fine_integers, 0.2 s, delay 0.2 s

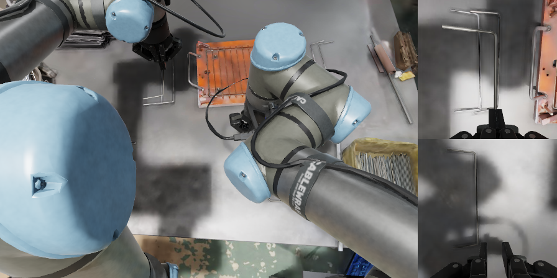R 382 -66 121, 0 0 -100, -17 99 0, 21. L 574 194 126, -1 0 -100, 15 -99 0, 3. Camera 78 4 750, 40 6 -91, 8 -100 -3
38207,-6614,12132,2646,-31288,29,2148,57405,19434,12584,-31316,-2358,123,274

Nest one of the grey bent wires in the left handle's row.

36869,-7804,10049,2646,-31335,-11,2189,58569,21729,10575,-31307,-2376,136,0
